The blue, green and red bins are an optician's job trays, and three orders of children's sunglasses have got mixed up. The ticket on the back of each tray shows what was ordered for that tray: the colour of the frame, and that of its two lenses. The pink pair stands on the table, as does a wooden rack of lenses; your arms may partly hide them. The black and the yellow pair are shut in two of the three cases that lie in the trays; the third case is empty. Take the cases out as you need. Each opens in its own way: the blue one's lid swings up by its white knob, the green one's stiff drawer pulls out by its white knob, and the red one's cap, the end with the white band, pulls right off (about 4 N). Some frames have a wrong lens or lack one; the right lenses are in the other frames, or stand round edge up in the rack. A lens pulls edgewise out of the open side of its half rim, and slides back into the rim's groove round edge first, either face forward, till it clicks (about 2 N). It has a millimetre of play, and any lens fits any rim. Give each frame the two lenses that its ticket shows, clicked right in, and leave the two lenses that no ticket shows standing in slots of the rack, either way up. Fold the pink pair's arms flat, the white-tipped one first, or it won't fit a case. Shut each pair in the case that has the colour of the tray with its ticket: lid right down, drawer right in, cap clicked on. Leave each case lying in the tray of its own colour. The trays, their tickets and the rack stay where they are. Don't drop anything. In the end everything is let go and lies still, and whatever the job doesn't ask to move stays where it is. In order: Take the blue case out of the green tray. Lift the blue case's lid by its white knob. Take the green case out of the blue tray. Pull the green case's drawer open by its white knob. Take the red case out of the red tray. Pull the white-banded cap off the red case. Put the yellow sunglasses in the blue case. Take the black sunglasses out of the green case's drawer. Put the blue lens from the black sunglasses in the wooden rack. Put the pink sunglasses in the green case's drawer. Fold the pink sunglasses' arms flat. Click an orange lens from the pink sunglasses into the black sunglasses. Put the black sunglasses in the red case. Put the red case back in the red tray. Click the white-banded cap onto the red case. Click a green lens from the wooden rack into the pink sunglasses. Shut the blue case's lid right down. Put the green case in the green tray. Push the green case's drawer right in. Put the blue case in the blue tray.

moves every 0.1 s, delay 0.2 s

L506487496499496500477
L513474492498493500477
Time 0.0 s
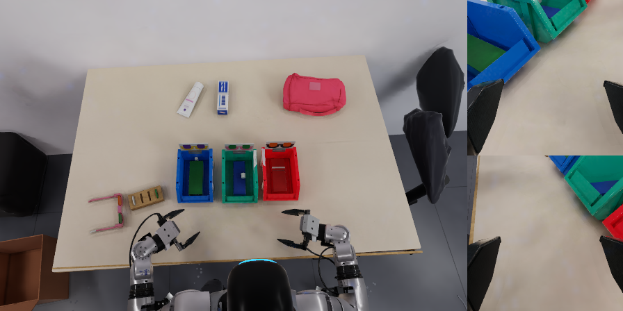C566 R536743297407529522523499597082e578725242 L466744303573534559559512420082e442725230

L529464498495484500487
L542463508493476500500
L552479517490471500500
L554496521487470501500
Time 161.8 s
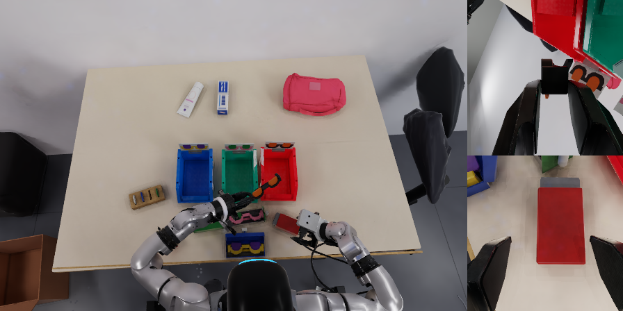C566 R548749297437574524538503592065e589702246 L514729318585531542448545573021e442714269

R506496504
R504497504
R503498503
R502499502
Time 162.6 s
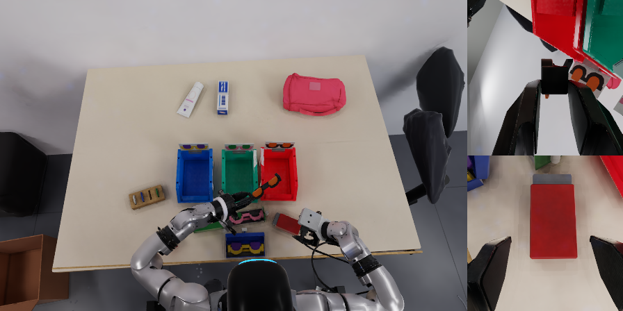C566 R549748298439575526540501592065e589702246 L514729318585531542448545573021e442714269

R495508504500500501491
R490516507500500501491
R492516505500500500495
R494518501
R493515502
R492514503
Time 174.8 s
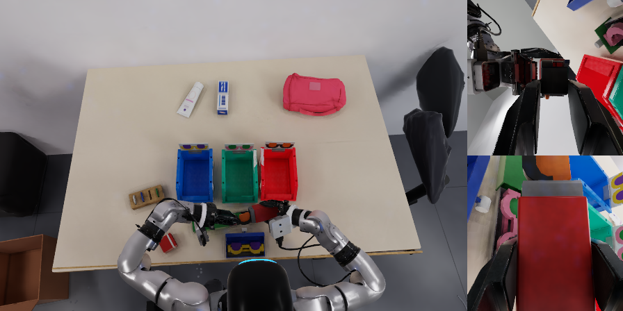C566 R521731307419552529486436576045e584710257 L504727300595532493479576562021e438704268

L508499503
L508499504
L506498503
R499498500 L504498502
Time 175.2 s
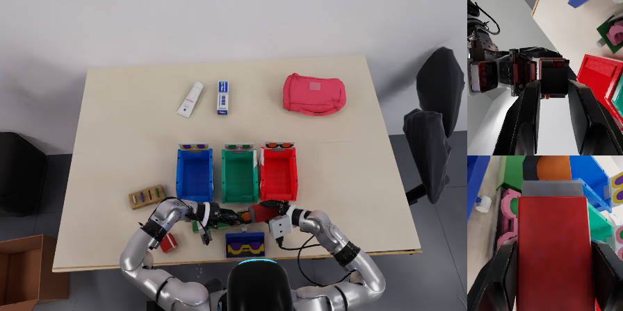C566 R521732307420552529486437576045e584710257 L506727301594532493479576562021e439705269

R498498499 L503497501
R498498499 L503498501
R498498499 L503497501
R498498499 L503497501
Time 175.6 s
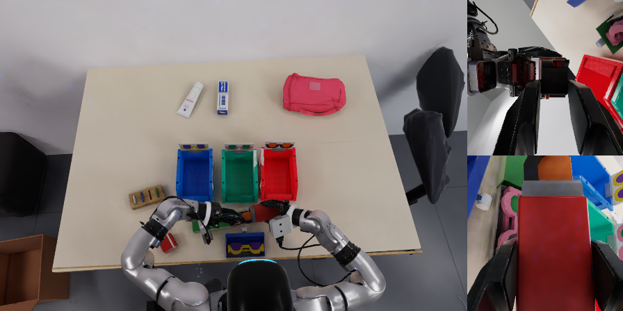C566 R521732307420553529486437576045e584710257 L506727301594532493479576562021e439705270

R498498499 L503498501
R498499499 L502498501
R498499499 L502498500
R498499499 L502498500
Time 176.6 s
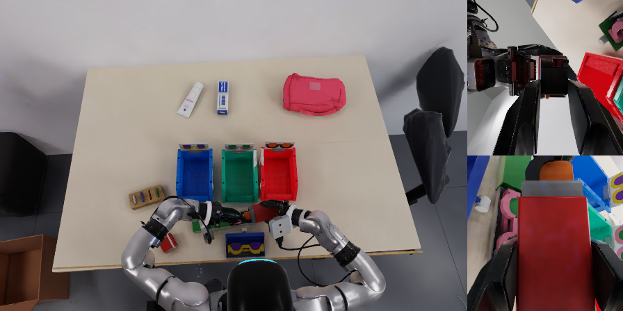C566 R521731307420552529486436575045e584710257 L507726301595531494479576562021e439705270

L500500500500500500511
L500500500500500500508
R504504500 L498500502
R504504500 L498500502
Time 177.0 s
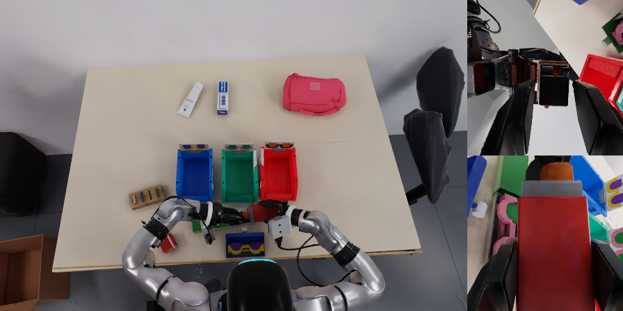C566 R520730307418550529487435575045e584710257 L507726301595531492480576562030e439705270

R503503501 L498500502
R502502501 L498500502
R502502501
hold
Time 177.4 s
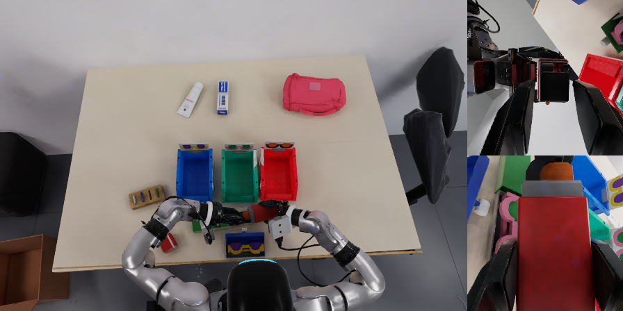C566 R520731307419551529486436575045e584710257 L507726301595531493480576562030e439705270

hold
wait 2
L491497501
L482494501
L472492496491494500500
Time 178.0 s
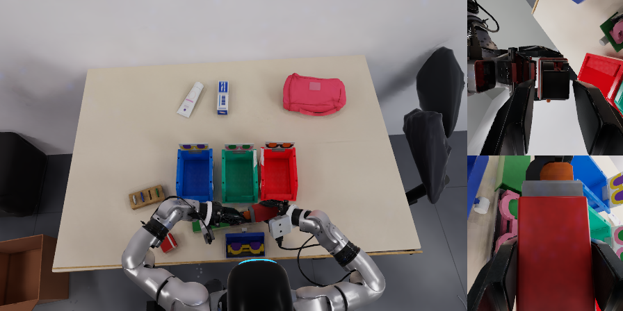C566 R520731307419551529486436576045e584710257 L506726301595531493480576561030e438704269

L468490490481488498500
L469487484472484495534
L473486481470484494534
L474486481469483493521
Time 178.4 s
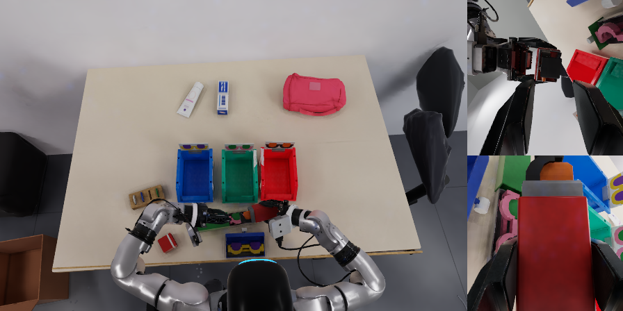C566 R520731307419551529486436576045e584710257 L494723299595531501472585544044e434698262

L474487482469483493505
L474488482469482493500
L474490482468482494500
L473490482468482494500
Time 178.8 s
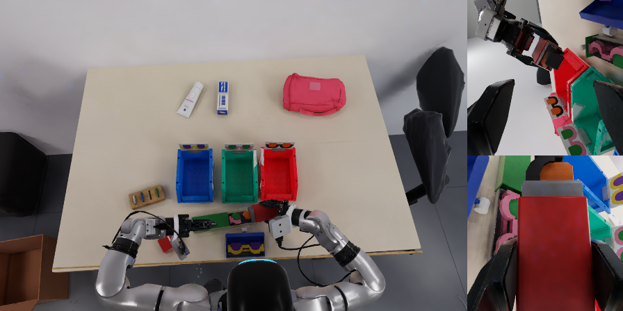C566 R520731307419551529486436576045e584710257 L485719294595528511471595510064e431690254

L473490482468481493500
L470497485468480494500
L470503487468480494500
L468516491468480494500
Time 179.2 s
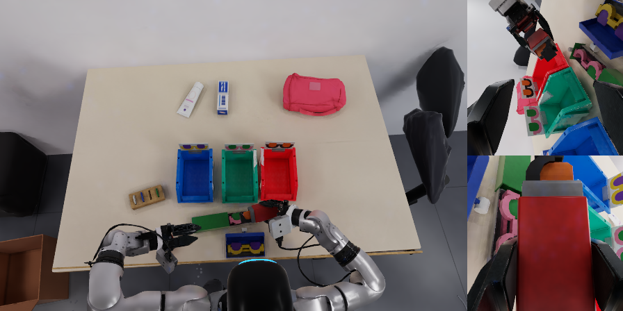C566 R520731307419551529486436576045e584710257 L475716288593529522479593469065e432680247

L467525494468480495500
L466531497468480495500
L466533498469480496500
L465533499470479496500
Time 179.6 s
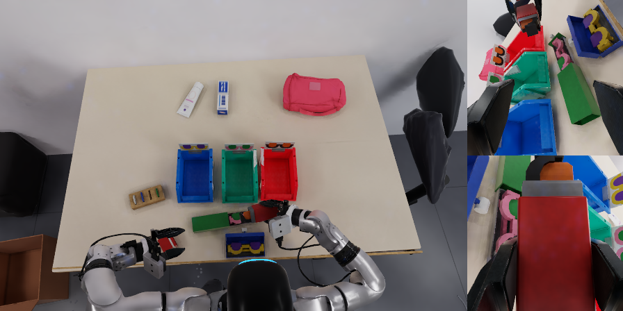C566 R520731307419551529486436576045e584710257 L463724285588535532497571430065e431681246

L464535498469479497500
L463538497467478497500
L462539496466478497500
L462539494466478497500
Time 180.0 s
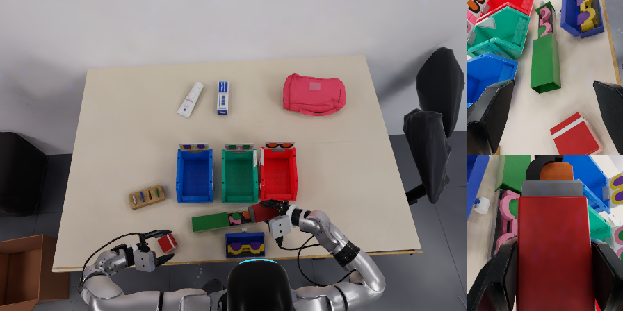C566 R520731307419551529486436576045e584710257 L454734285584541536515547413065e430688246

L463539493467479497500
L470532493473483499500
L476525493479487500500
L485514492487493501500
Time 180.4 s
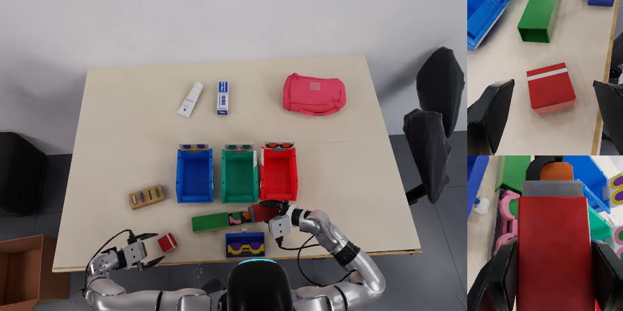C566 R520731307419551529486436576045e584710257 L442747284577551539540509409065e429695246

L491509492492496500500
L495505493495499501500
L496505493496499501500
L497505493497499501500
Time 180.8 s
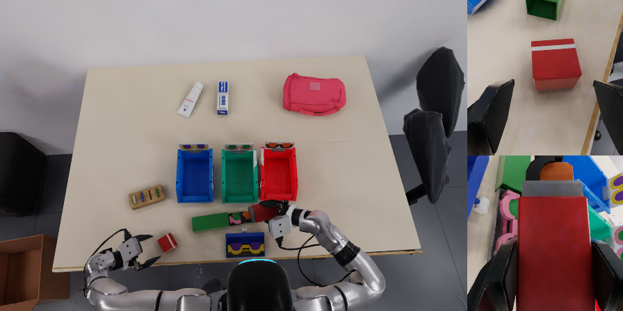C566 R520731307419551529486436576045e584710257 L439750284575554538545501411065e429697247

L497505492497500501500
L497504494
L498502496
L499501498
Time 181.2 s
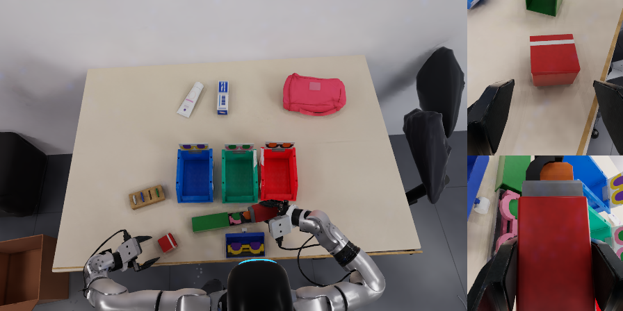C566 R520731307419551529486436576045e584710257 L438751283575555537545499411065e429697247

hold
hold
hold
L507506504500496501491
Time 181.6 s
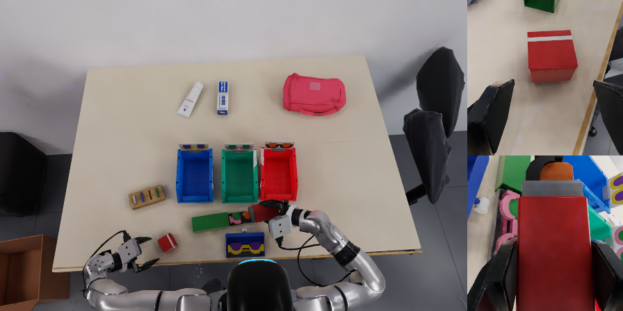C566 R520731307419551529486436576045e584710257 L438751283575556537545498411065e429697246

L514510507500493501491
L514510503499495500495
L512509504499497500500
L511508505500498500500
L512509504
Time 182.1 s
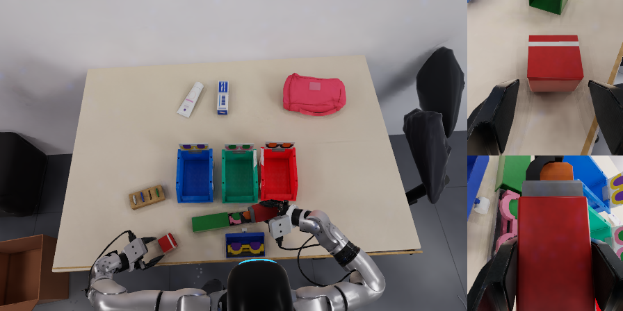C566 R520731307419551529486436576045e584710257 L441754285571556543552500415056e429697246

L509506503
L508505503
L508505503
L509506503
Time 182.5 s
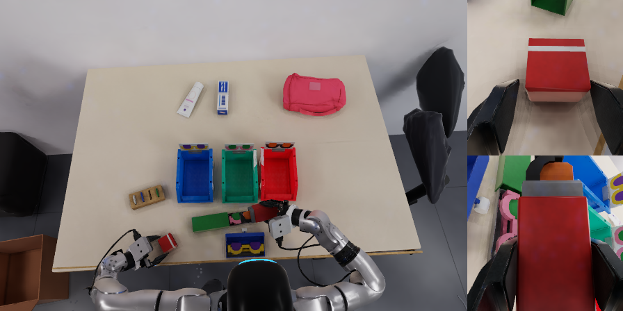C566 R520731307419551529486436576045e584710257 L444756286570556544554500416056e429697247

L509506503
L508505503
L507504502
L505502501500500500460
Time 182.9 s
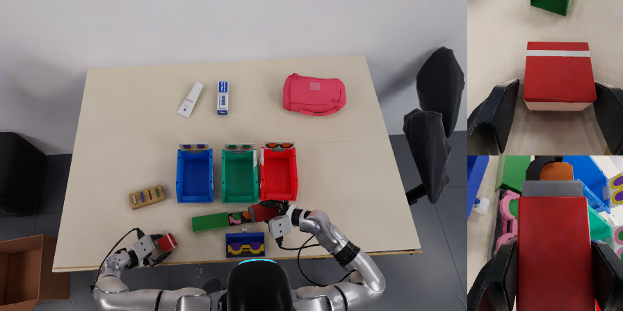C566 R520731307419551529486436576045e584710257 L446758288570556544553499415056e430698247

L504501500500500500460
L503500499500501500460
L501500499499501500460
L501500499499501500460
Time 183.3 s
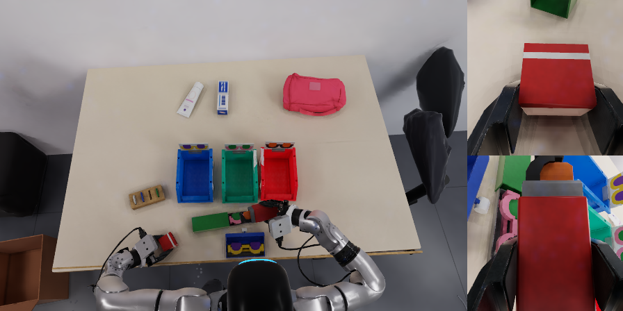C566 R520731307419551529486436576045e584710257 L447758288570555545554500416045e430698248

hold
hold
hold
hold
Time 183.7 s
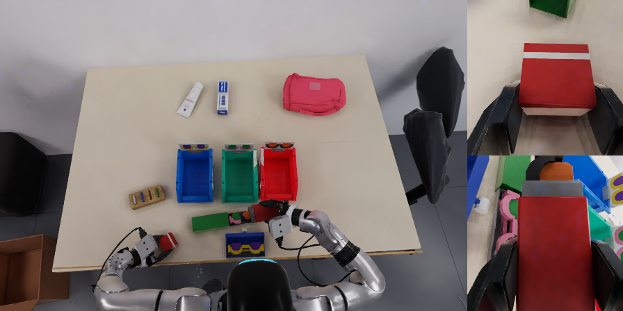C566 R520731307419551529486436576045e584710257 L447758288570556544554499416045e430698248

R500501499494502500490 L500493500
R500502498488503499490 L500486500
R498502495479505498490 L509476503501503500490
R497502493474505498490 L519470507501505500490
R497504491470506497490 L537471512501511500490
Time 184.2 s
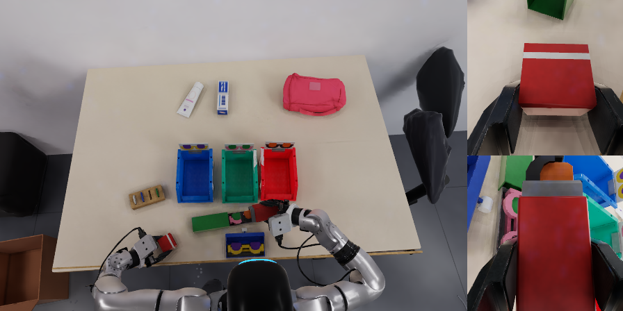C566 R521732307421556526488445583045e583709259 L447754288570557543553499415045e430694247

R497506491469506497490 L550476514499515500490
R498506492469507497490 L557478515499517501490
R499507492469507497490 L556478514499517502490
R500505493475506497490 L556477514499518503490
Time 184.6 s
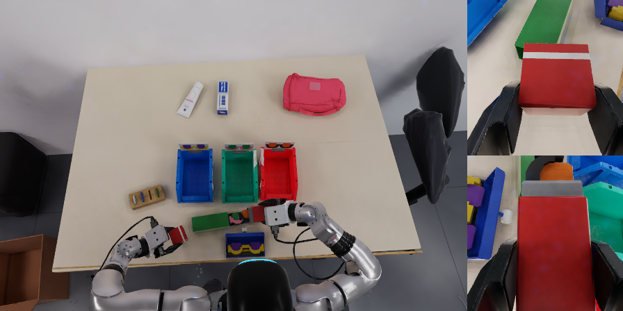C566 R520732304426566510492476597045e581707266 L462745293575558531539499408045e430687249

R500504494481504498490 L556477515499518502490
R500502496489502499490 L557477515499518502490
R499500498495501500490 L555476515499517502490
R498498499 L542480512500513502490
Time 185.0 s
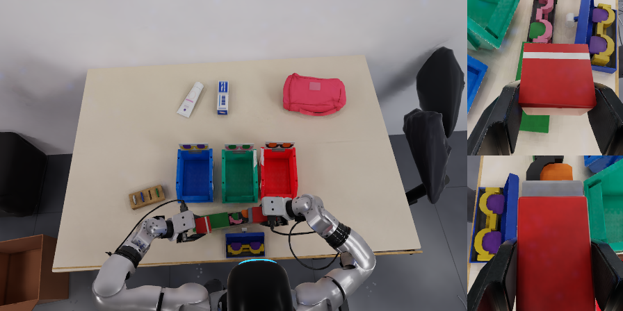C566 R520734302428570498497500600045e579706270 L482737299579560514518499402045e431689255

R498497500 L530485509500509502490
R498497500 L515491506501504501490
R497497500 L508492504
R498498500 L504493503
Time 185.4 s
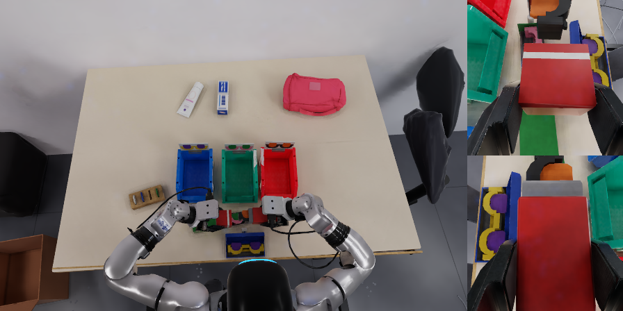C566 R520734302429570498498502600045e579705270 L493733302578563502505497400045e434692264

L504493503503501498490
L504492504503502498490
L505492503503502498490
L504494502502501498490
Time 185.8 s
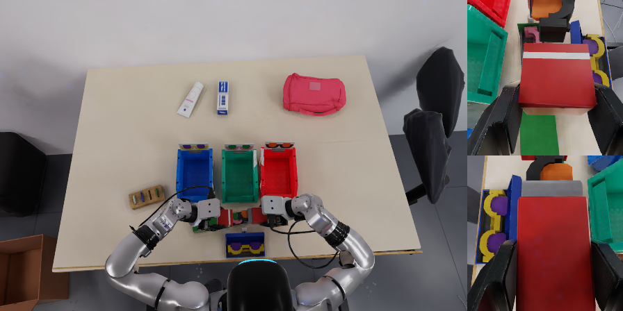C566 R520734302428570497498501600045e578705271 L493733302577563502505497400045e434693265

L503496501
L503497501
hold
hold
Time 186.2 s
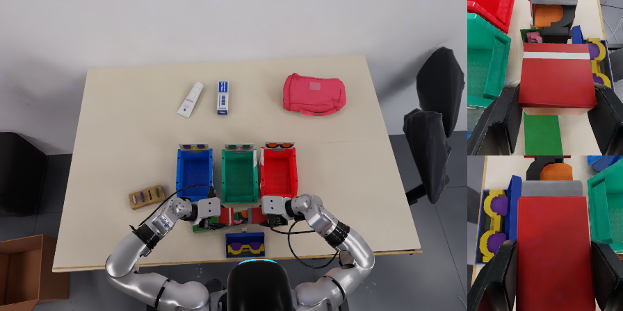C566 R520733302428570497498501600045e578705271 L494732303578563502504499400045e434693265

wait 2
L503500500
L506500501500501500490
L511500501
L513501500
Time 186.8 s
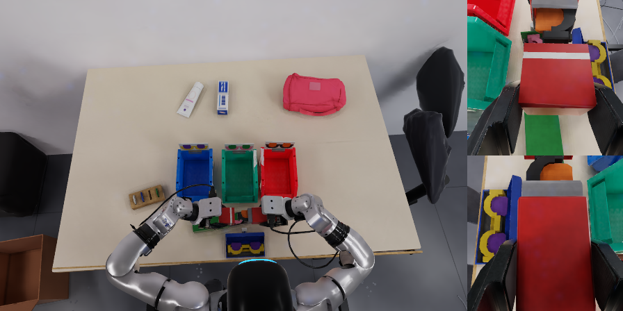C566 R520733302428570497498501600045e578705271 L495731303578562502504499400045e435693266

L511502500
L507502499
L506501499
L507501499
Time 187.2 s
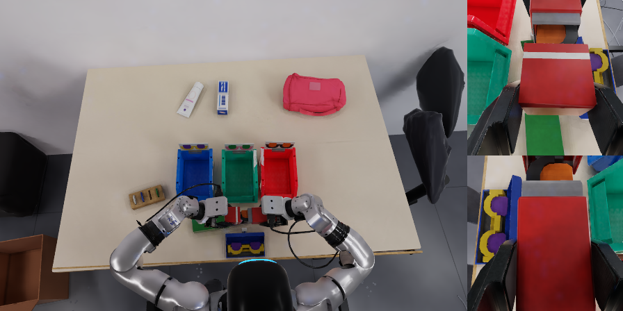C566 R520733302428570497498501600045e578705271 L499731304578562502503499400045e436694268

L508502498
L508502498
L508502498
L506502498
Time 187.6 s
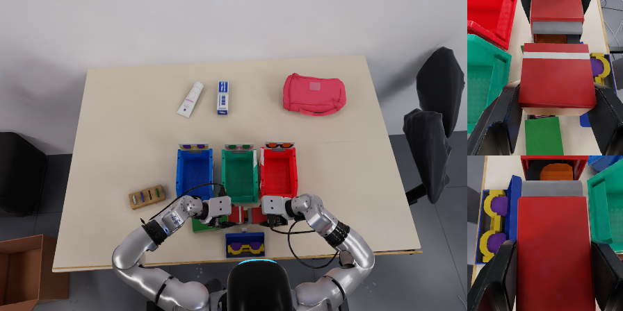C566 R520733302428570497498501600045e578705271 L501731304578562503504500400045e437695270

L503502499
L501502499
L500501499
hold
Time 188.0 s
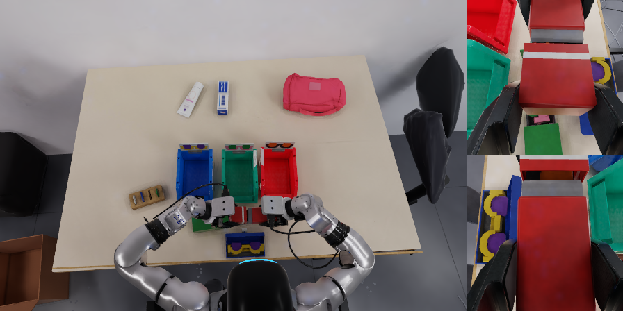C566 R520733302428570497498501600045e578705271 L503731304578562502503500400045e438695271

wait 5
L502501499
L505502499
L508501499
L509501499
L506501499
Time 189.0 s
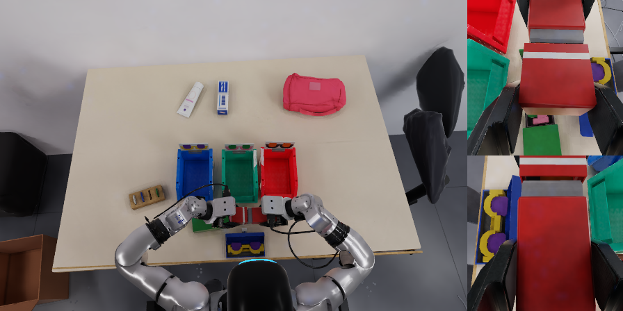C566 R520734302428570497498502600045e578705271 L505732304578562502504499400045e438696271

L503501499
hold
hold
hold
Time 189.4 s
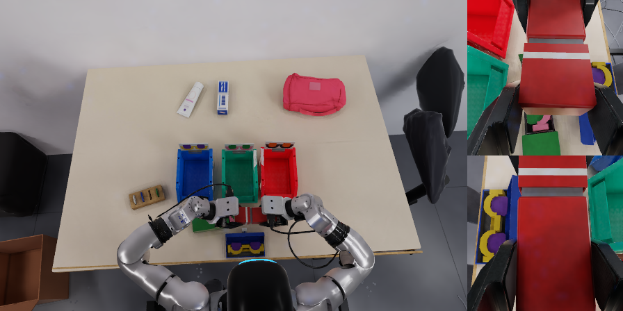C566 R520734302428570497498502600045e578705271 L506732304578562502504499400045e439696273

L504501499
L506501499
L508501499
L507501499
L505501499
L504500499
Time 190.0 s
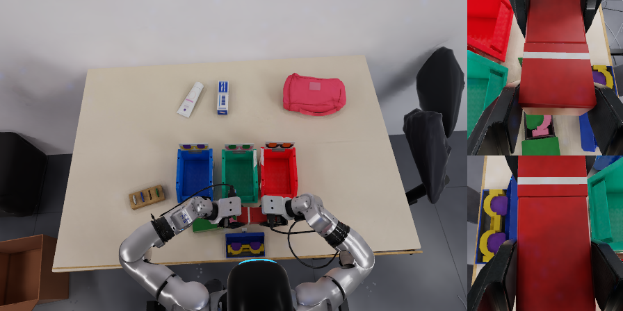C566 R520734302429570498498502600045e578705271 L508732304578563503504499400045e440696274

R498499499 L503500499
R498499499 L503500499
R498499500 L503500499
R498499500 L503500499
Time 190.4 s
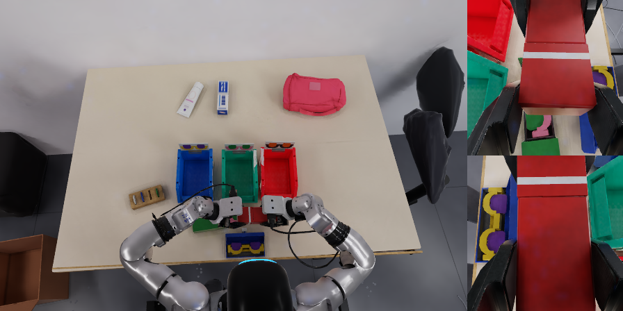C566 R520734303429570498499502600045e579705271 L508732304577563503504499400045e440696274

R498499500 L503500499
R498499499 L503500499
R498499499 L503500499
R498499499 L503500499
R498499499 L503500499
R498499499 L503499499
R498499499 L503500499
R498499499 L500500499
R498499499 L497499499
R499499499 L498499498
hold
L501500499500500499514
L501500499500500499512
L501500499500500499509
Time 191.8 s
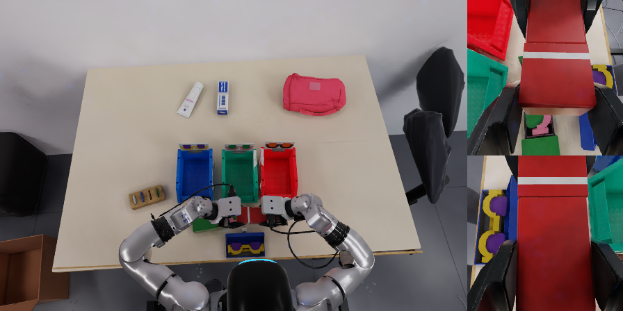C566 R519734302428570498498501600045e578706271 L507732304578563503504499400046e440696273

R504503502
R504502502
R503502502
R502501502
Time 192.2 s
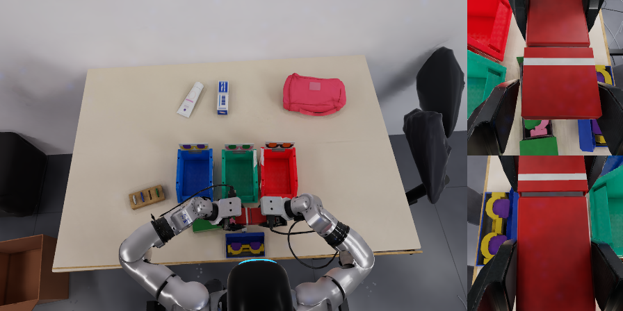C566 R519733302428569497496501600045e578705271 L508732303578562502504499400056e440696273

R502501501
hold
hold
hold
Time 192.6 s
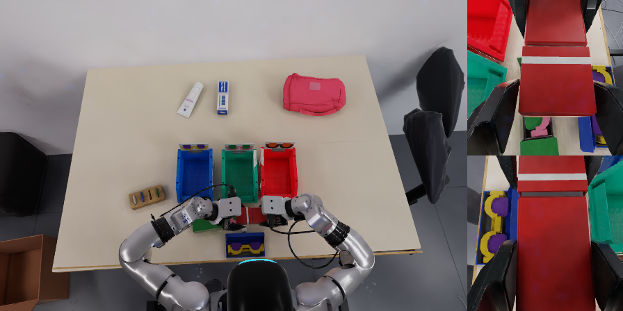C566 R519733302428569497498501600045e578705271 L508732303578562502504499400056e440696273

hold
L492494500
L485489500
L472482500499496501500
L464478500499492501500
L455479502497482502500
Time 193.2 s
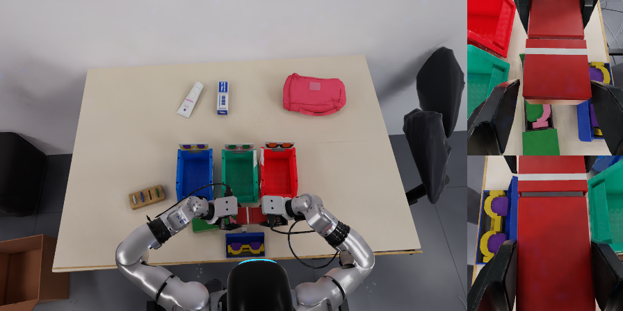C566 R520733302428570497498501600045e578705271 L502729304578563504506499400056e437693269

L452481502495474502500
R502500505500506501490 L449483503494469502474
R505501510500513501490 L448484503494468503474
R509500516501523501490 L448485504494468503485
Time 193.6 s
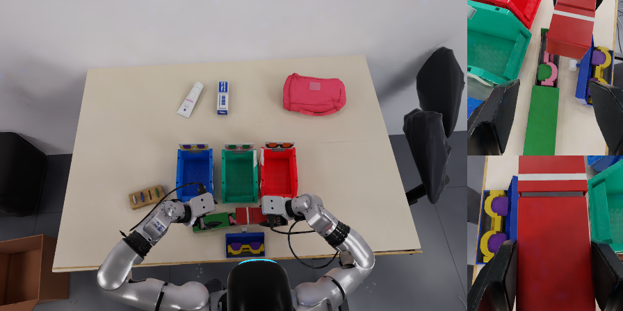C566 R520734303428570498499501600045e579706270 L484722304571566523535496406045e433684256

R511498519501528502490 L447485504493467503500
R513498521501531502490 L447490506493466502500
R513497522501531502490 L447495508493465502500
R513498521501531502490 L454509512493465503500
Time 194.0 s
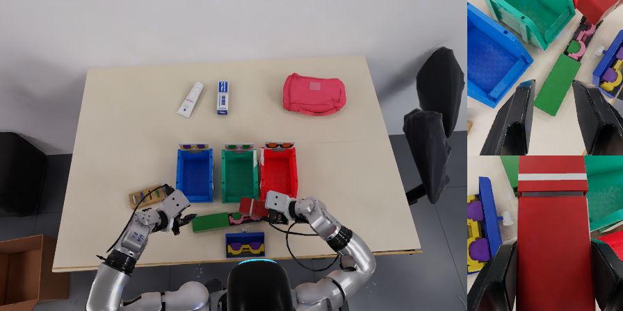C566 R524735309431569522531501595045e579709268 L465716305554571544568493427030e433676245

R515498521501532501490 L459522516493464503500
R516499520501532501490 L465534519493465504500
R517499520501532500490 L467541520492464504500
R519501520500532500490 L466544521493467504500
